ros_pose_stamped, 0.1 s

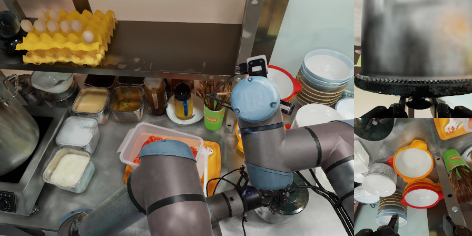R 452 -196 426, 62 -33 -71, 47 88 0, 70. L 312 -297 176, 34 -94 -5, 94 34 0, 38. Camera -16 7 957, 60 6 -80, 4 -100 -5
right_pose: {position: {x: 0.4516, y: -0.1956, z: 0.4262}, orientation: {x: 0.226, y: 0.896, z: -0.092, w: 0.371}}
right_gripper: {position: 0.0700}
left_pose: {position: {x: 0.3123, y: -0.2968, z: 0.1757}, orientation: {x: 0.415, y: 0.595, z: -0.395, w: 0.564}}
left_gripper: {position: 0.0383}

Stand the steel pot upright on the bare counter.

right_pose: {position: {x: 0.4517, y: -0.1955, z: 0.4261}, orientation: {x: 0.226, y: 0.896, z: -0.092, w: 0.372}}
right_gripper: {position: 0.0698}
left_pose: {position: {x: 0.3123, y: -0.2968, z: 0.1728}, orientation: {x: 0.416, y: 0.594, z: -0.396, w: 0.564}}
left_gripper: {position: 0.0002}
